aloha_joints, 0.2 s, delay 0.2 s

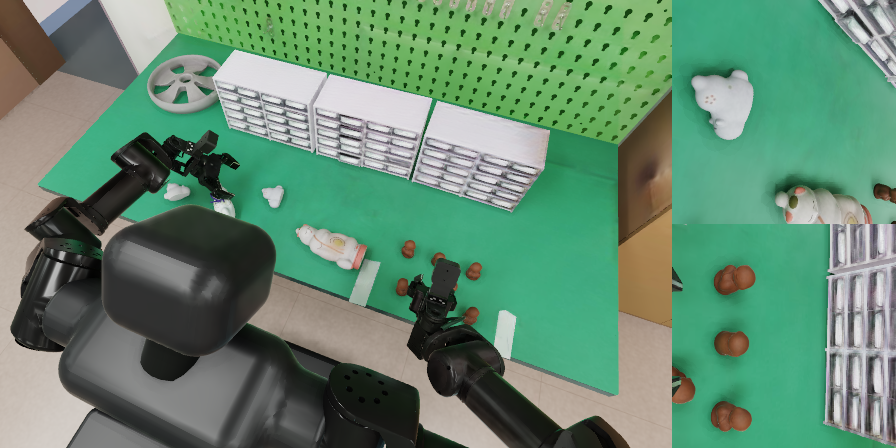R joints -45 -88 91 -135 -85 -3 -45, 393 -299 149, 77 3 -64, 3 -100 0, 55. L joints -24 50 -28 -72 18 10 -66, 504 319 94, 27 -71 -66, -92 -38 3, 106. Camera -16 -218 1040, 46 20 -87, 39 -92 0
[-0.411, 0.880, -0.489, -1.249, 0.313, 0.178, -1.152, 0.99, -0.790, -1.531, 1.587, -2.348, -1.480, -0.059, -0.793, 0.51]

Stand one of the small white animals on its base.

[-0.734, 0.624, -0.725, -0.830, 0.047, -0.035, -1.273, 0.99, -0.790, -1.531, 1.587, -2.348, -1.480, -0.059, -0.793, 0.52]
